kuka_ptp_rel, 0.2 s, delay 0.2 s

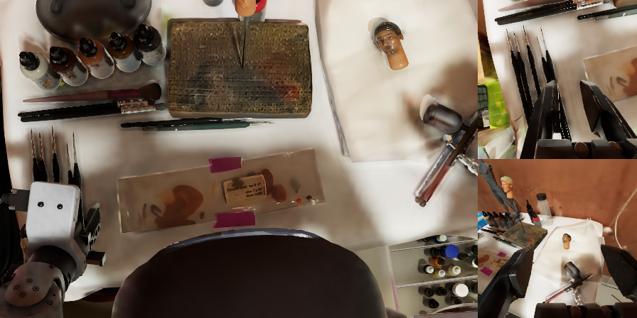R joints 15 -16 -70 -38 22 49 80, 170 -281 198, 88 39 -28, 38 -92 -8, 80. L joints 37 54 9 -48 -54 42 17, 165 196 38, 63 -14 -77, -22 -98 -1, 25. Camera 92 11 719, 16 -2 -99, -11 -99 0

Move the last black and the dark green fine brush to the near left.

L: PTP_REL {A1 -18.57, A2 5.62, A3 -13.55, A4 8.73, A5 8.71, A6 -3.36, A7 -17.92}
L: GRIP(25.3)
